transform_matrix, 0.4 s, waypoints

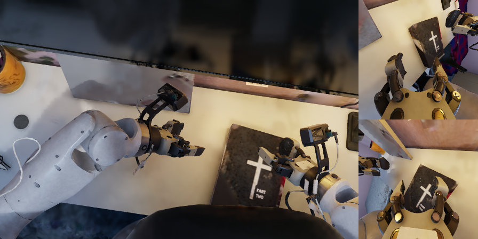R 332 -178 145, 59 61 -53, 32 -78 -54, 71. L 329 18 154, 12 -71 -70, -51 -65 57, 71. Camera 196 32 1031, 21 2 -98, 8 -100 0
right matrix: 0.739 0.324 0.591 0.332 -0.147 -0.778 0.611 -0.178 0.658 -0.538 -0.528 0.145; gripper: 0.071
left matrix: 0.851 -0.511 0.119 0.329 -0.290 -0.647 -0.705 0.018 0.437 0.566 -0.699 0.154; gripper: 0.071

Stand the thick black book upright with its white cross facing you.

right matrix: 0.825 0.213 0.524 0.308 -0.174 -0.786 0.593 -0.233 0.538 -0.580 -0.611 0.115; gripper: 0.070
left matrix: 0.900 -0.427 -0.085 0.332 -0.367 -0.640 -0.675 -0.063 0.233 0.639 -0.733 0.122; gripper: 0.070
